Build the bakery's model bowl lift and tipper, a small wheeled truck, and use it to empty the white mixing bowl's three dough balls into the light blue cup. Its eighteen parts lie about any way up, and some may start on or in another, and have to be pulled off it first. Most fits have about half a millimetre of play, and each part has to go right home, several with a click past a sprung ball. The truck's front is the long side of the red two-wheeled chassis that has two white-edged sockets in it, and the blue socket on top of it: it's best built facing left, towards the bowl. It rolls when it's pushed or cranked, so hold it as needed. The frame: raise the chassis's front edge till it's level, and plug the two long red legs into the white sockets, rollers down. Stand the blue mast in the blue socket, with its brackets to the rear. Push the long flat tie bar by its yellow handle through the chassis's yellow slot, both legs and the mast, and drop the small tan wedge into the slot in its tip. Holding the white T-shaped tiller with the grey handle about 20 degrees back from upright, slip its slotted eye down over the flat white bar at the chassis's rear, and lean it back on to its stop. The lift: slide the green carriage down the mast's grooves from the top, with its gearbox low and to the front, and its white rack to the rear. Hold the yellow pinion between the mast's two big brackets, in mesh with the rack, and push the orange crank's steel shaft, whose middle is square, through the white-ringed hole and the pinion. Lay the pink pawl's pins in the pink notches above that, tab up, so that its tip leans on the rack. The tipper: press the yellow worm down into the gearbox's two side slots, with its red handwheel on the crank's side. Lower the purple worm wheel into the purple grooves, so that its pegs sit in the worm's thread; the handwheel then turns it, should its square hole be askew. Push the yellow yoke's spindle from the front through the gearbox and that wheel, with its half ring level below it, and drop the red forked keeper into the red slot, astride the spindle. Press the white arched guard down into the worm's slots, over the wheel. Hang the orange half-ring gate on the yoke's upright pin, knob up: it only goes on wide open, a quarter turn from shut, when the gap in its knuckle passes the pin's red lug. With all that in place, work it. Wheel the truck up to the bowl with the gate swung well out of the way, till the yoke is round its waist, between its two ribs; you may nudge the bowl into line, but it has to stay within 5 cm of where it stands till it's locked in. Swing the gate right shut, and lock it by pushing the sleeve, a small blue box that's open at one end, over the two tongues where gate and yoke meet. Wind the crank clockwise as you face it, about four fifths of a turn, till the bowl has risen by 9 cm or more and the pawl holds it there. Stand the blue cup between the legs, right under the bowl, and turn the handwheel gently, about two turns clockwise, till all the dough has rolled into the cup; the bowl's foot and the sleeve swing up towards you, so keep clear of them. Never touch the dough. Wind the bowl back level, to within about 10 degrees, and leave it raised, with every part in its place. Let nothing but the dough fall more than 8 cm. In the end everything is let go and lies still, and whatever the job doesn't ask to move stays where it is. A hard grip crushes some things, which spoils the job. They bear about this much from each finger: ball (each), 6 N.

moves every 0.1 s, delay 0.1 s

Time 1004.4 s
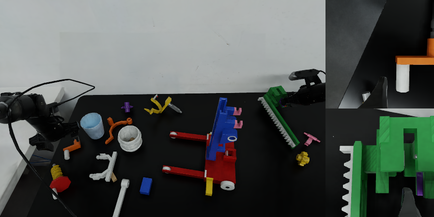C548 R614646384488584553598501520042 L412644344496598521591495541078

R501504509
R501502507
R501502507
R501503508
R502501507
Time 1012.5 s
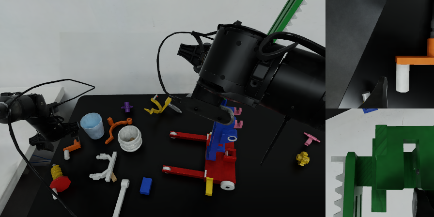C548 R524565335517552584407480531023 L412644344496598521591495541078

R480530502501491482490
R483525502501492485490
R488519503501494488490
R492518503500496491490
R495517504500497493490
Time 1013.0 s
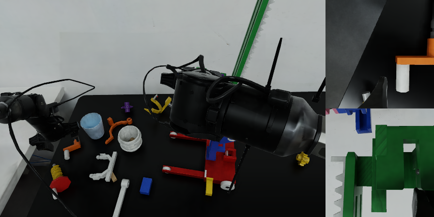C548 R518573335518549585403494524023 L412644344496598521591495541078

R496518503500497494490
R497515503501497494490
R497515503501498494490
R497514504501498495490
R496516503501498495490
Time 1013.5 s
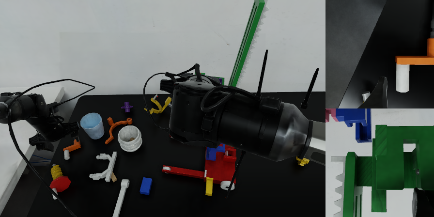C548 R518577335518549585403496523023 L412644344496598521591495541078

R496516503500498495490
R497514503500498494490
R497511503500498494490
R498509503500497495490
R498508503500497495490
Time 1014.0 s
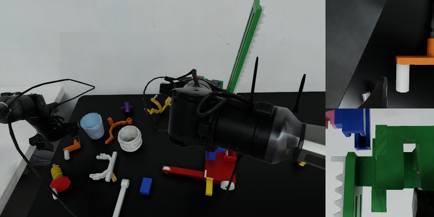C548 R518579335518549585403496523023 L412644344496598521591495541078

R498508503501498495490
R499507503501498495490
R499506502500499495490
R499505501500499497490
R499502501
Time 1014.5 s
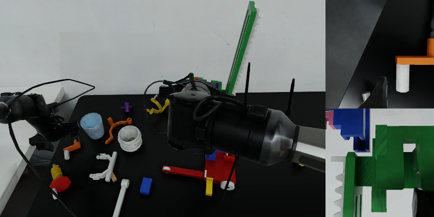C548 R517580336519548586402499522023 L412644344496598521591495541078

hold
hold
hold
hold
R499502500
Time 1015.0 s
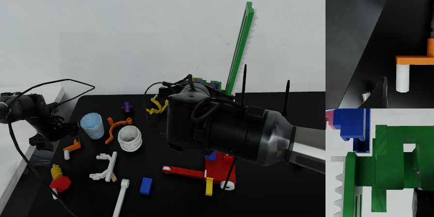C548 R517581336519548586402500521023 L412644344496598521591495541078

R499505500
R499506501
R500508501499500500490
R500507501
R501506500
R501505500
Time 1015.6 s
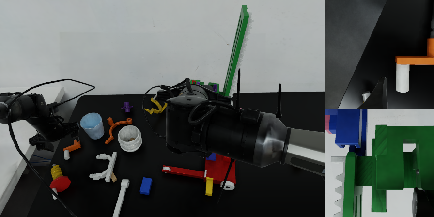C548 R516583336518548586402501519023 L412644344496598521591495541078

R502505500
R502505501
R502505501
R501506500
R501509500
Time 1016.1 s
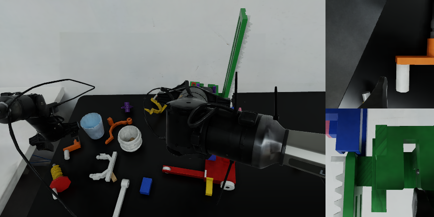C548 R516584336518548586402501519023 L412644344496598521591495541078

R501512499499502502490
R501512499498502502490
R500511500
R500511500
R501509499
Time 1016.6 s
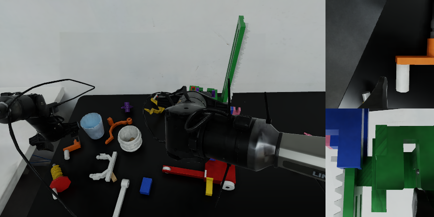C548 R516587336518549586402501520023 L412644344496598521591495541078

R501509499499502502490
R501508499499502502490
R501509500
R501511500
R501511500
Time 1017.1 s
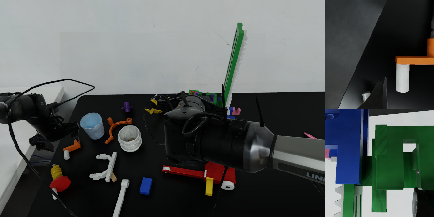C548 R516590336518550585402501520023 L412644344496598521591495541078

R502512500
R502512499
R502511499
R501512500
R501513499
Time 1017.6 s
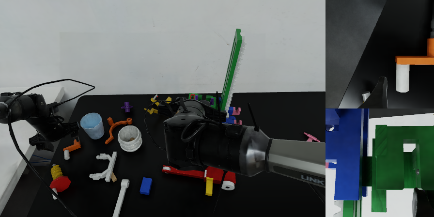C548 R516593336518549585402501520023 L412644344496598521591495541078

R501514499
R501514499
R501514499
R501512499
R502512499
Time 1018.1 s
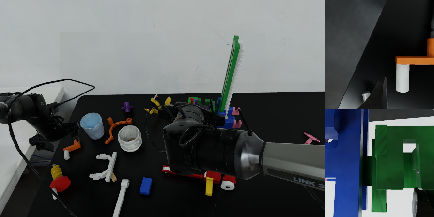C548 R516597336518549585402501520023 L412644344496598521591495541078

R502513499499501502490
R501514499498501502490
R501515499498501502490
R501515499499502502490
R501514499499502503490
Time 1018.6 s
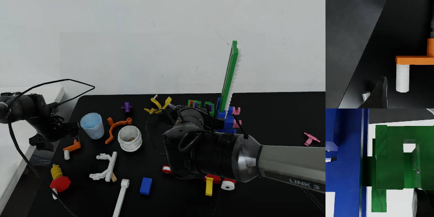C548 R516600336518549585402501520023 L412644344496598521591495541078

R501514499498502503490
R501514499498502502490
R501515498498501502490
R501516498498502502490
R501516498499502503490
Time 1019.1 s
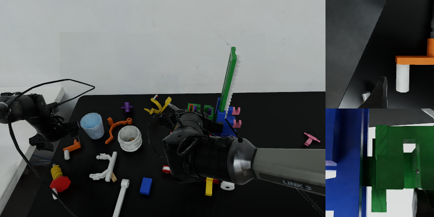C548 R516603336518549585402501520023 L412644344496598521591495541078

R501515499499502503490
R501515499498502503490
R501514499498502502490
R501514499499502503490
R501515498499501503490
